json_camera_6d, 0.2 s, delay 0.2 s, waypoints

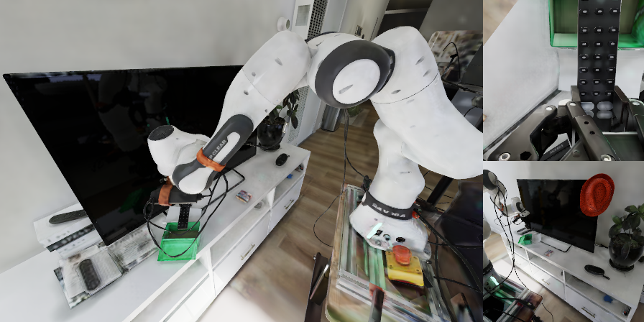R -223 169 709, -5 72 69, -100 1 -8, 36. Camera 678, 3 -85 -53
{"arm": {"position": [-0.223, 0.169, 0.709], "rotation": [0.062, 0.696, -0.715, -0.997, 0.006, -0.081], "gripper": 0.036}}

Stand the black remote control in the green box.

{"arm": {"position": [-0.238, 0.170, 0.705], "rotation": [0.045, 0.714, -0.699, -0.998, 0.004, -0.061], "gripper": 0.000}}
